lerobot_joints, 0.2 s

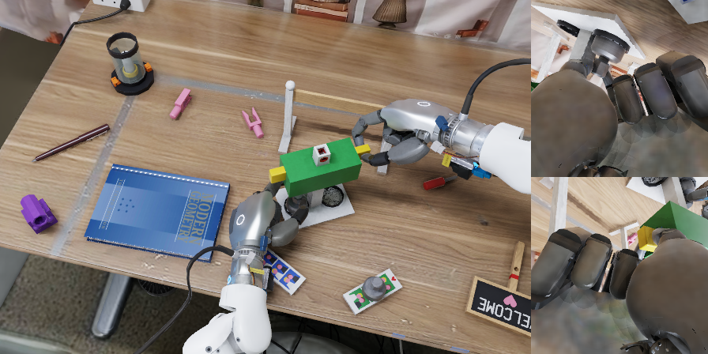R joints -25 -40 -41 -88 -20 18 31, 560 -3 147, -15 48 -86, -92 -38 -5, 14, tips -39 -153 232, -38 -173 231, -11 -138 135, 9 -142 131, 21 -151 119. L joints 71 20 31 -98 25 14 41, 506 91 47, 64 -59 -49, 69 73 2, 15, tips -49 159 225, -49 184 226, -18 148 133, 0 151 127, 13 162 117. Camera 28 57 903, 51 11 -86, 20 -98 0
{"right_j1.pos": -25.3, "right_j2.pos": -40.0, "right_j3.pos": -40.7, "right_j4.pos": -88.3, "right_j5.pos": -20.1, "right_j6.pos": 18.0, "right_j7.pos": 31.0, "right_grip.pos": 14, "right_thumb_x.pos": -39.5, "right_thumb_y.pos": -153.0, "right_thumb_z.pos": 232.0, "right_index_x.pos": -38.1, "right_index_y.pos": -172.8, "right_index_z.pos": 231.0, "right_middle_x.pos": -11.3, "right_middle_y.pos": -138.4, "right_middle_z.pos": 135.4, "right_ring_x.pos": 9.3, "right_ring_y.pos": -141.5, "right_ring_z.pos": 131.1, "right_little_x.pos": 21.2, "right_little_y.pos": -150.9, "right_little_z.pos": 118.9, "left_j1.pos": 71.3, "left_j2.pos": 19.8, "left_j3.pos": 31.0, "left_j4.pos": -98.4, "left_j5.pos": 24.8, "left_j6.pos": 13.6, "left_j7.pos": 40.8, "left_grip.pos": 16, "left_thumb_x.pos": -48.6, "left_thumb_y.pos": 159.0, "left_thumb_z.pos": 225.3, "left_index_x.pos": -49.0, "left_index_y.pos": 183.8, "left_index_z.pos": 226.5, "left_middle_x.pos": -18.0, "left_middle_y.pos": 147.6, "left_middle_z.pos": 132.8, "left_ring_x.pos": -0.4, "left_ring_y.pos": 150.7, "left_ring_z.pos": 127.1, "left_little_x.pos": 13.2, "left_little_y.pos": 162.0, "left_little_z.pos": 117.1}

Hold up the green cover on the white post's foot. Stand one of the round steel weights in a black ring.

{"right_j1.pos": -25.3, "right_j2.pos": -40.0, "right_j3.pos": -40.7, "right_j4.pos": -88.3, "right_j5.pos": -20.1, "right_j6.pos": 18.0, "right_j7.pos": 31.0, "right_grip.pos": 0, "right_thumb_x.pos": -39.4, "right_thumb_y.pos": -153.0, "right_thumb_z.pos": 232.0, "right_index_x.pos": -38.1, "right_index_y.pos": -172.7, "right_index_z.pos": 231.0, "right_middle_x.pos": -11.3, "right_middle_y.pos": -138.3, "right_middle_z.pos": 135.5, "right_ring_x.pos": 9.3, "right_ring_y.pos": -141.5, "right_ring_z.pos": 131.1, "right_little_x.pos": 21.2, "right_little_y.pos": -150.9, "right_little_z.pos": 118.9, "left_j1.pos": 71.4, "left_j2.pos": 19.8, "left_j3.pos": 31.0, "left_j4.pos": -98.7, "left_j5.pos": 24.7, "left_j6.pos": 14.1, "left_j7.pos": 40.3, "left_grip.pos": 31, "left_thumb_x.pos": -52.3, "left_thumb_y.pos": 153.0, "left_thumb_z.pos": 227.9, "left_index_x.pos": -50.3, "left_index_y.pos": 186.6, "left_index_z.pos": 227.4, "left_middle_x.pos": -18.0, "left_middle_y.pos": 147.5, "left_middle_z.pos": 132.9, "left_ring_x.pos": -0.4, "left_ring_y.pos": 150.7, "left_ring_z.pos": 127.1, "left_little_x.pos": 13.1, "left_little_y.pos": 162.0, "left_little_z.pos": 117.1}
